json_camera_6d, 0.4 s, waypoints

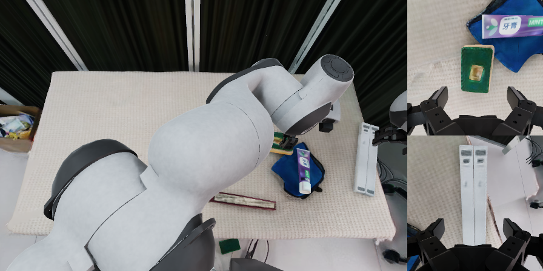R 575 36 776, -2 38 93, 95 30 -10, 85. L 251 -12 792, -3 37 93, -16 92 -37, 85. Camera 848, 2 -37 -93
{"right": {"position": [0.575, 0.036, 0.776], "rotation": [0.313, -0.878, 0.363, 0.950, 0.297, -0.100], "gripper": 0.085}, "left": {"position": [0.251, -0.012, 0.792], "rotation": [0.987, 0.155, -0.032, -0.155, 0.918, -0.365], "gripper": 0.085}}

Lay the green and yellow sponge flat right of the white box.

{"right": {"position": [0.575, 0.036, 0.776], "rotation": [0.313, -0.878, 0.363, 0.950, 0.297, -0.101], "gripper": 0.085}, "left": {"position": [0.259, -0.015, 0.796], "rotation": [0.983, 0.180, -0.043, -0.183, 0.910, -0.372], "gripper": 0.085}}
